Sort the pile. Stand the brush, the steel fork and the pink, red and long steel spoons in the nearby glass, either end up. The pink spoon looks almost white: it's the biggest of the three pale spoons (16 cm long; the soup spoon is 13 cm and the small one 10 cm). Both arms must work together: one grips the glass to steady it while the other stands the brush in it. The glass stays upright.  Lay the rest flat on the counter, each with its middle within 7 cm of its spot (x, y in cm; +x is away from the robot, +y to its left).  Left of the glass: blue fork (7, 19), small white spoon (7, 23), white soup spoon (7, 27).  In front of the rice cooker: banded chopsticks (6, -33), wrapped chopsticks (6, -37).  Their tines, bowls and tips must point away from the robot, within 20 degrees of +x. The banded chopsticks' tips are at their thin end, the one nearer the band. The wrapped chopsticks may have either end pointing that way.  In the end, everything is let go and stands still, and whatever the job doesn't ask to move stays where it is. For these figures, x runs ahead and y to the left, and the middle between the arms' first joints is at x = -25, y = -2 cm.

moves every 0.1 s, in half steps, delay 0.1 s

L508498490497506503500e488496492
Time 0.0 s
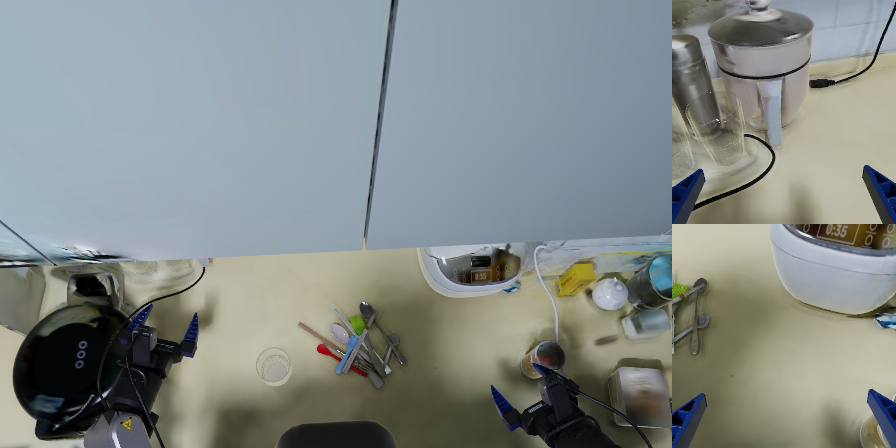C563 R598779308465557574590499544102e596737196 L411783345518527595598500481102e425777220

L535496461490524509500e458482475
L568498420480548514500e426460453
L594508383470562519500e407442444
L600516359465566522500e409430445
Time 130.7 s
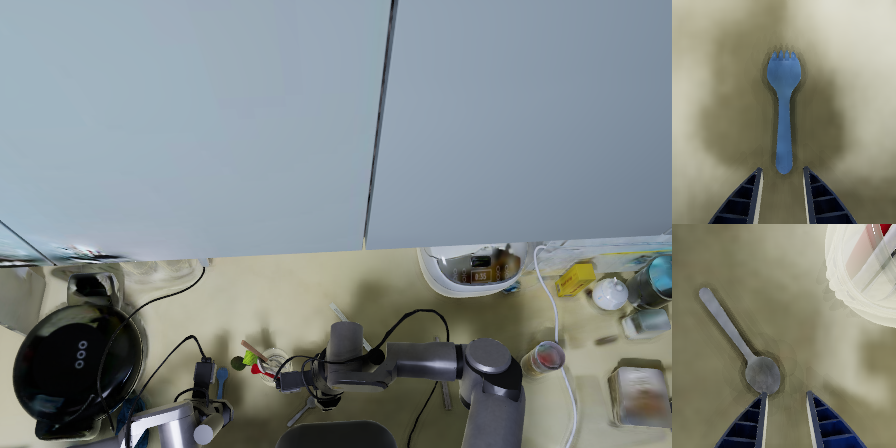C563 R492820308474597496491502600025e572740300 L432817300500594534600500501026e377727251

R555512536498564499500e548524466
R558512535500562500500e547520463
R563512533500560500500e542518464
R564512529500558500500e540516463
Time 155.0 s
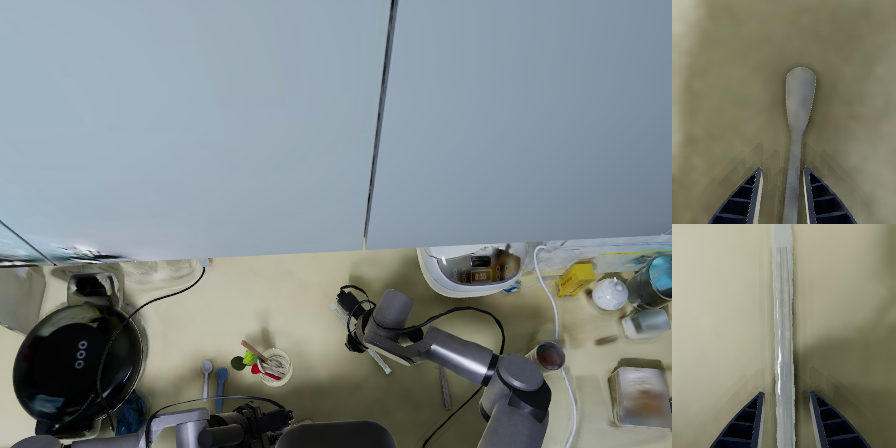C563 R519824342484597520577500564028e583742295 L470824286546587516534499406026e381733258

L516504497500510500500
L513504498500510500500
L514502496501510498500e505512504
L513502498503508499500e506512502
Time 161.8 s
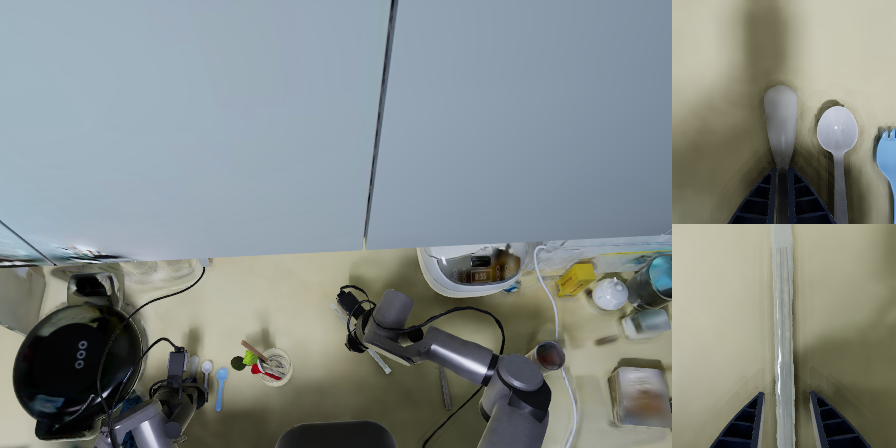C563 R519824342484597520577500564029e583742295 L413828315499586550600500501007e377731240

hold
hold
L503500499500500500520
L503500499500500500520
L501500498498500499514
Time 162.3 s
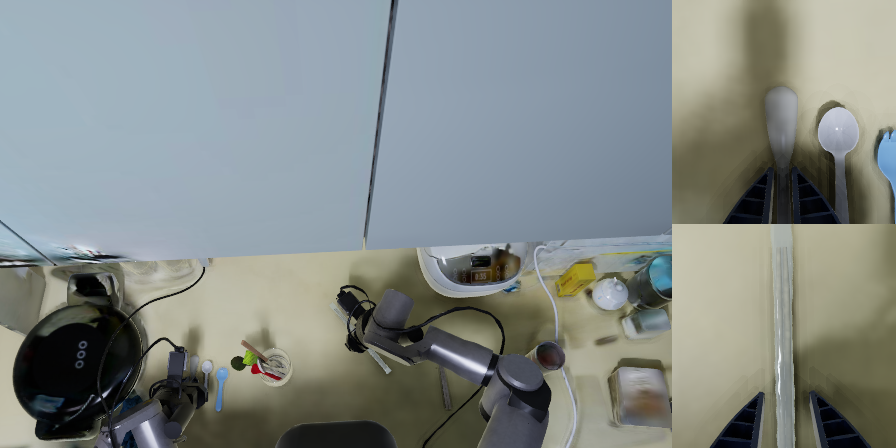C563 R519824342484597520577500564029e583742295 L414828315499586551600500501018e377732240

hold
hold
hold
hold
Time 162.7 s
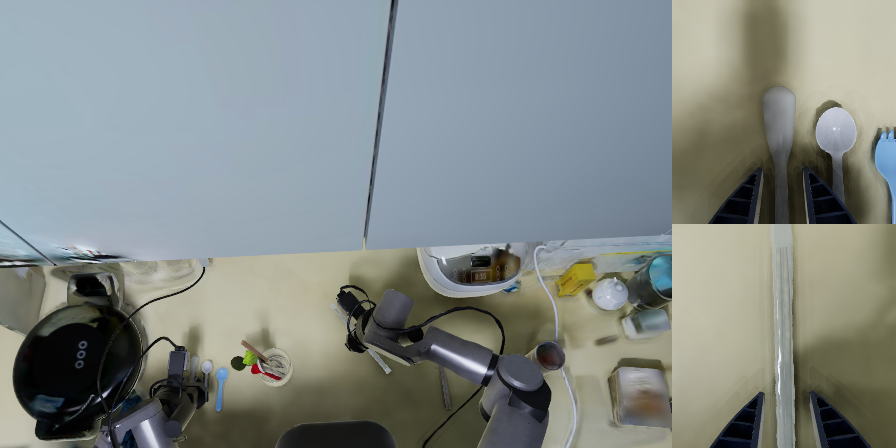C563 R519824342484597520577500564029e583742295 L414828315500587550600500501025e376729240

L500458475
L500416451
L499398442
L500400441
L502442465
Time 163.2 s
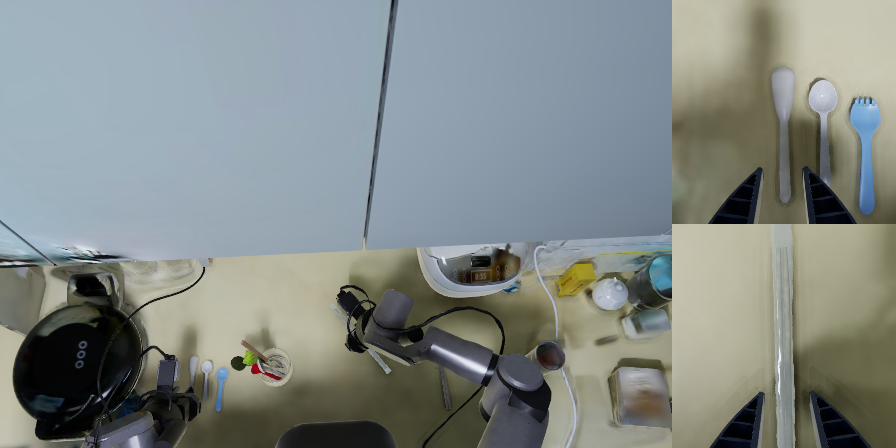C563 R519824342484597520577500564029e583742295 L414815307499587550600499502025e374715238

L500486487
hold
hold
hold
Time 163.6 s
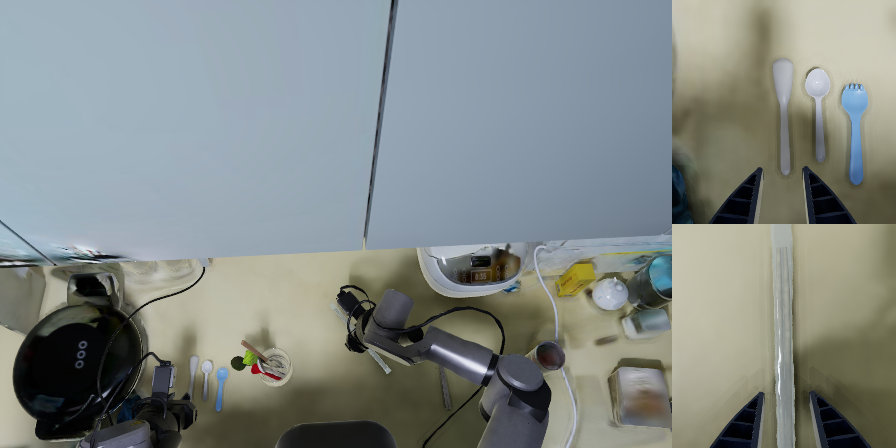C563 R519824342484597520577500564029e583742295 L414807302499587550600500501025e374704238

R498504499
R498506499
R500508500
R503510499
R501510498
R501510498e502490505
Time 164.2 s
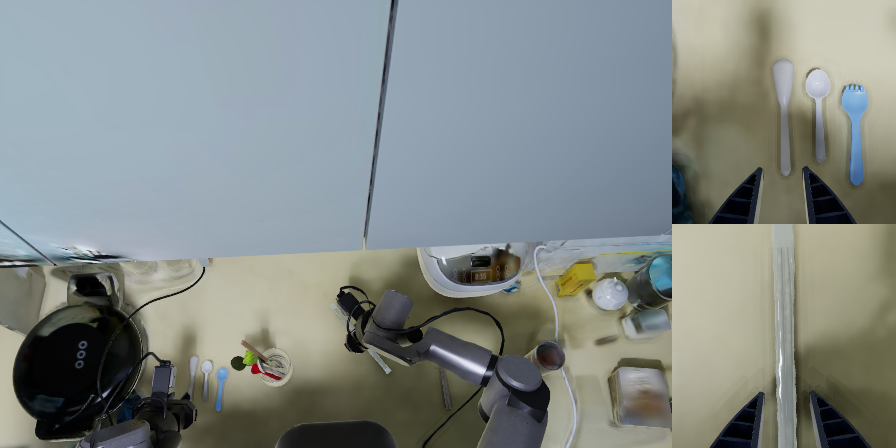C563 R518826342484597520577500564029e582742295 L414807302499587550600500501025e374704238

R500508500e502488507
R505506504
R504508501
R502508501
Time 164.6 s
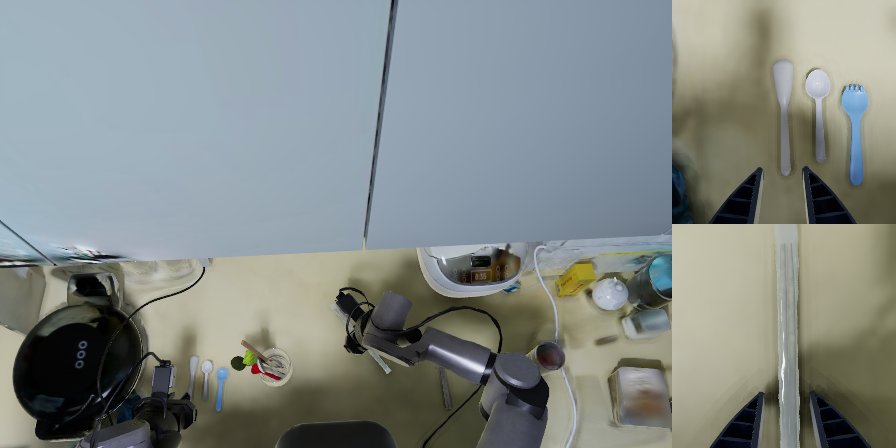C563 R518827342483597520577500564029e582741295 L414807302499587550600500501025e374704238

R503508499
R503508499
R503506499
hold
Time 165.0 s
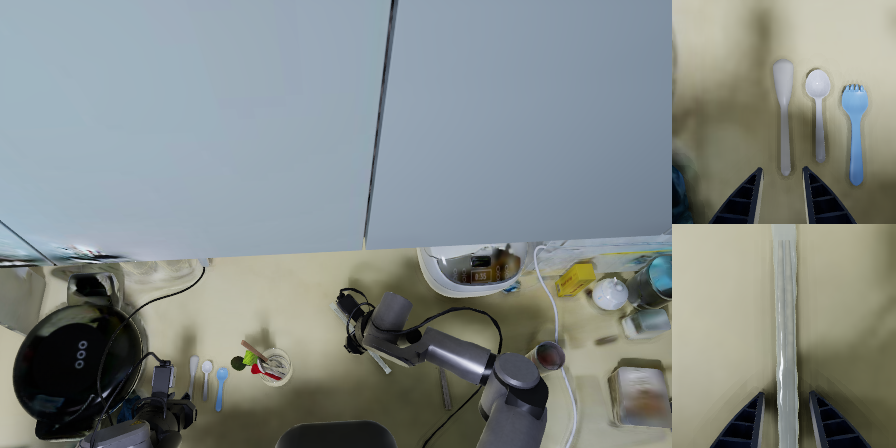C563 R518828342484597520577500564029e582742295 L414807302499587550600500501025e374704238

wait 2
R500500500
hold
R500498500
hold
R500498500500500500472
R500498500500500500472
R500498500500500500486
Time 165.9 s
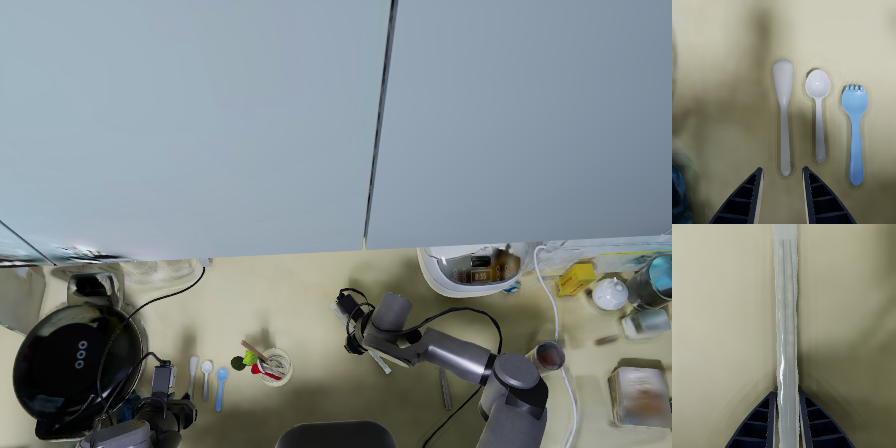C563 R518829342484597520577500564013e582742295 L414807302499587550600500501025e374704238

R502500501500500500491
R502500501500500500491
R502500501500500500491
R502450501
R502402501
R497374509
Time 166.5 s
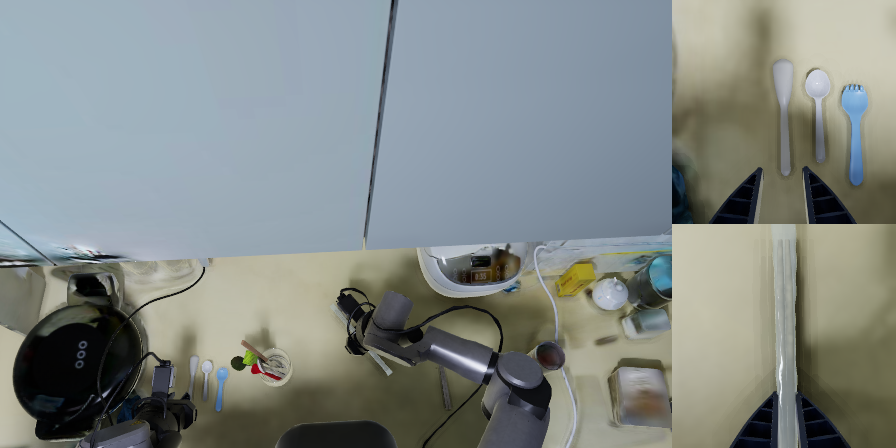C563 R519826341484597518577501564010e583740295 L414807302499587550600500501025e374704238

R497376508
R499426508e510444519
R499474508e505466510
R506500502
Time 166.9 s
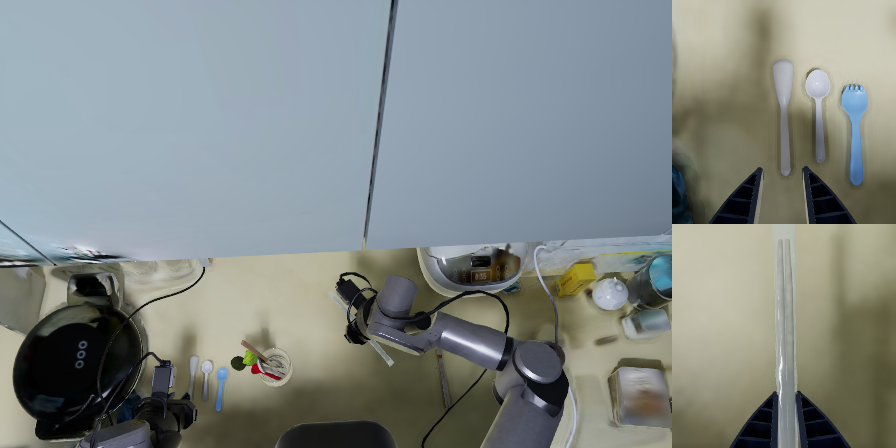C563 R518804342483597520577500564010e586729299 L414807302499587550600500501025e374704238

hold
hold
R515506501500506500491e511500493
R551528501499518504491e536506475
R602554494498532506491e570508446
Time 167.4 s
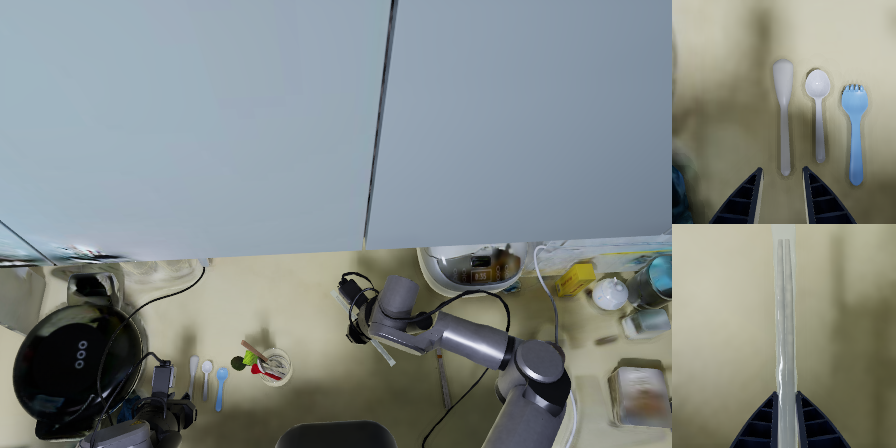C563 R520805342483596520579501562010e589728297 L414807302499587550600500501025e374704238

R650572479499544504491e592504420
R678578459497548501491e598490401
R688572435496546499491e592474395
R684558423498542495491e578458398
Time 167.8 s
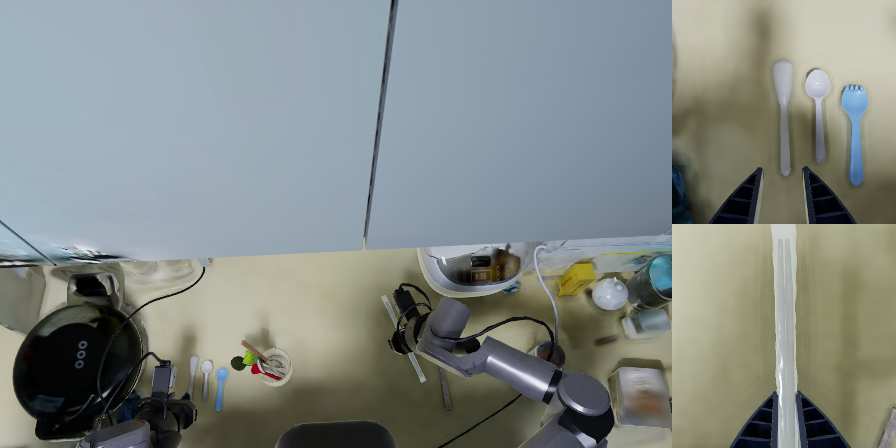C563 R550819337487596525594504535010e605727282 L414807302499587550600500501025e374704238

R659540416498534493491e558450412
R622524424496524492491e538452433
R573512449498512495491e520468460
R528504480e508486484
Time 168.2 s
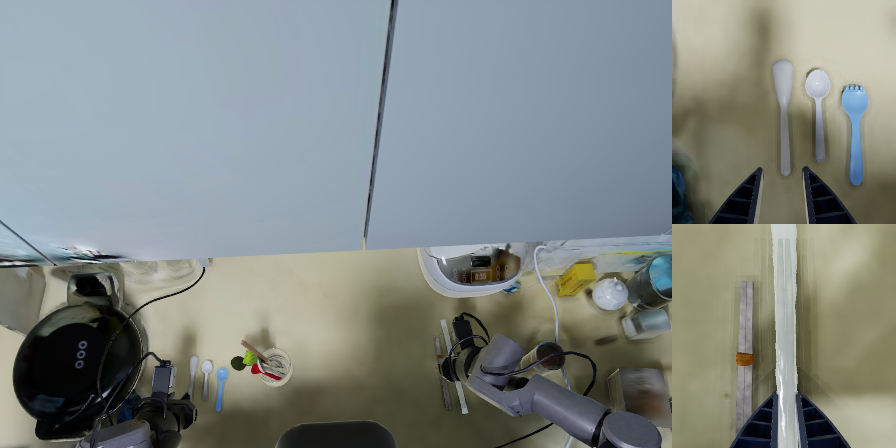C563 R579826323496597526599500514010e617718266 L414807302499587550600500501025e374704238

R506500496
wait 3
R500502500
R500506500
R500508500
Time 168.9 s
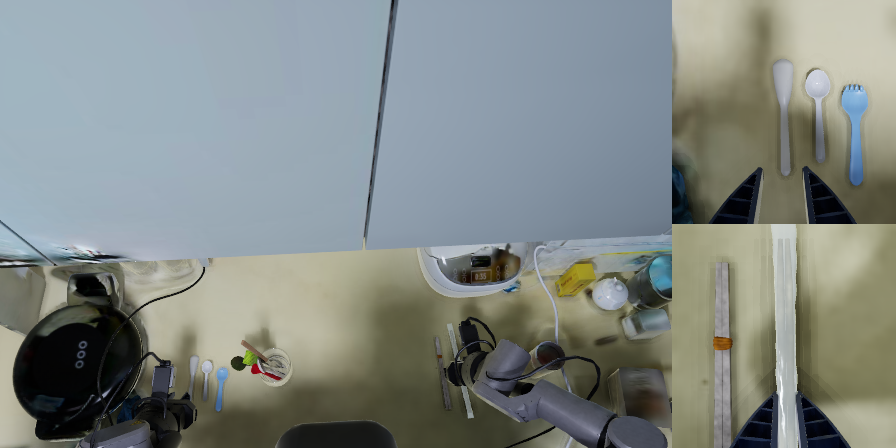C563 R581826322497596526599500513010e617717264 L414807302499587550600500501025e374704238

R498508499
R499510497
R499510497
R499508497
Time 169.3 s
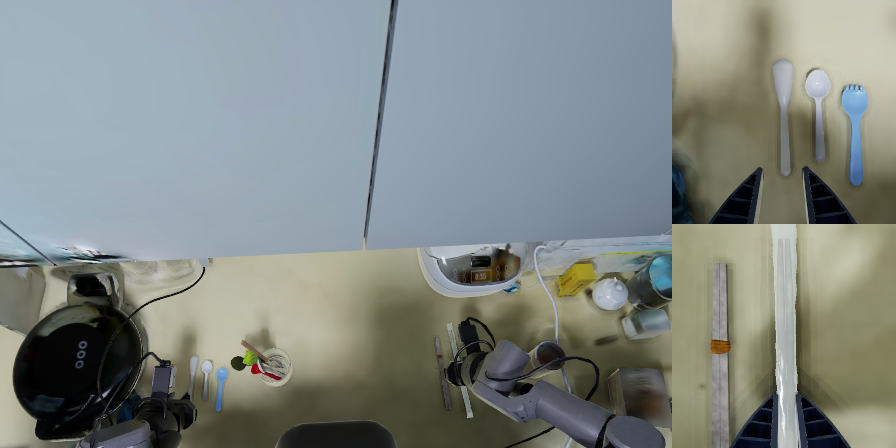C563 R581827322497596526599500513010e617718264 L414807302499587550600500501025e374704238

R498504499
hold
hold
hold
R499502497500500500515
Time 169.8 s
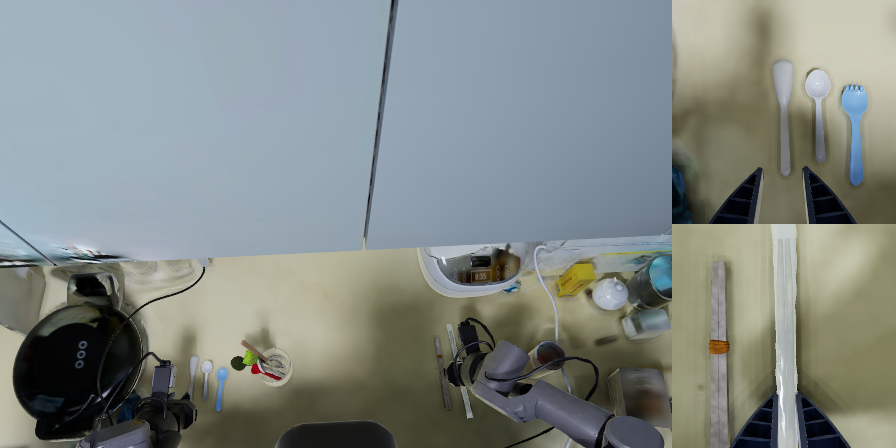C563 R581828322497596526599500513010e617719265 L414807302499587550600500501025e374704238

R501502498500500500515
R499500497497500501511
hold
hold
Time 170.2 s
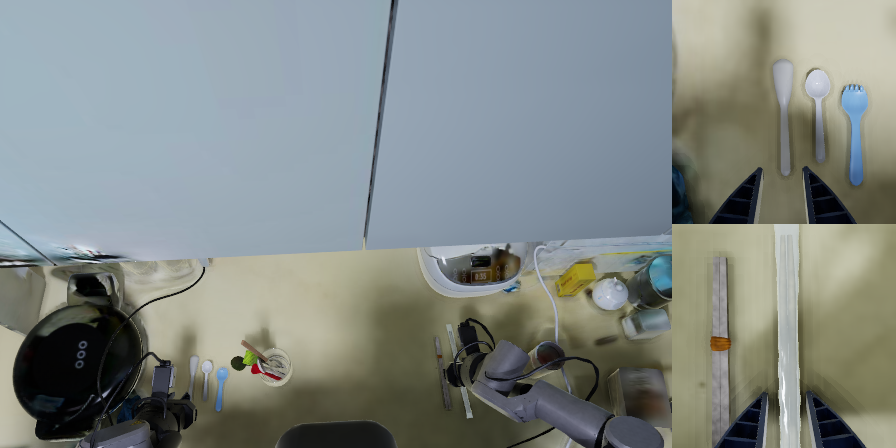C563 R581828321496597525599500513024e617718265 L414807302499587550600500501025e374704238

hold
hold
R502452501
R502402501
R500376511
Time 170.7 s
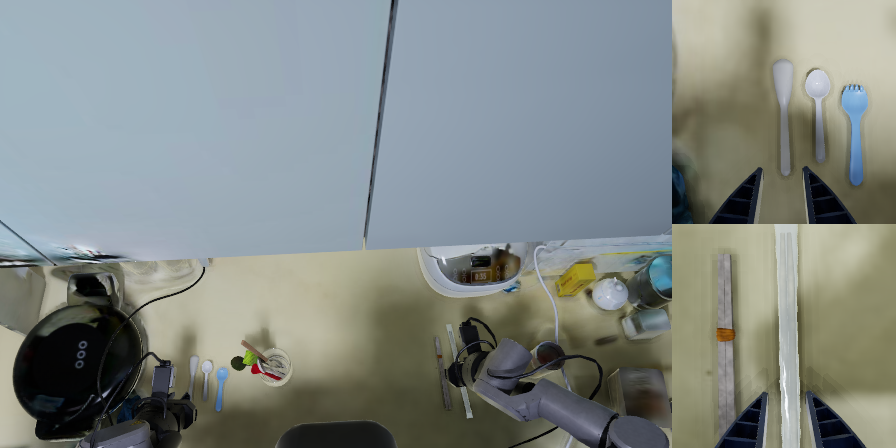C563 R581825320496597524599501512024e618716264 L414807302499587550600500501025e374704238

R501378509
R502428507
R502476507
hold
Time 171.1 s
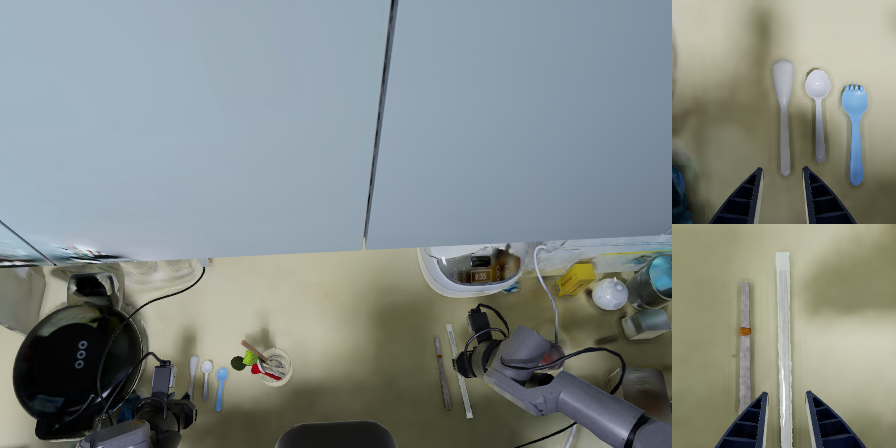C563 R581804322496597525599500513024e618699262 L414807302499587550600500501025e374704238

hold
hold
hold
hold
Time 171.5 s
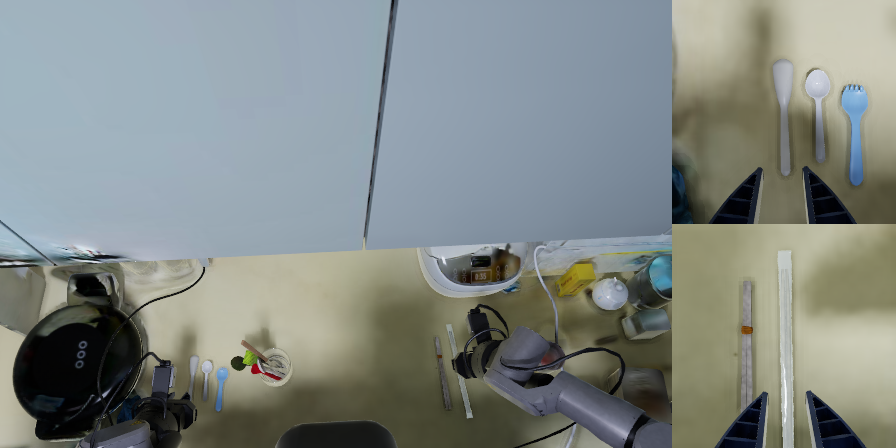C563 R581804321496597525599500513024e618699262 L414807302499587550600500501025e374704238

hold
hold
hold
hold
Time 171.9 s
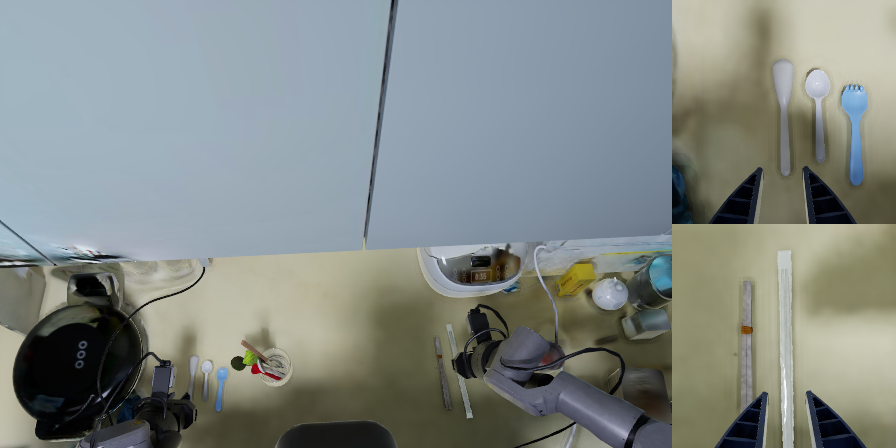C563 R581804321496597525599500513024e618699262 L414807302499587550600500501025e374704238

hold
hold
hold
hold
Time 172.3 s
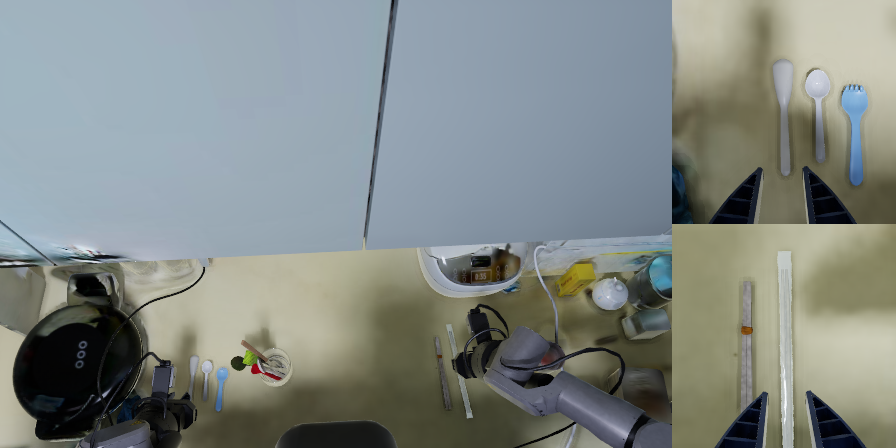C563 R581804321496597525599500513024e618699262 L414807302499587550600500501025e374704238

done
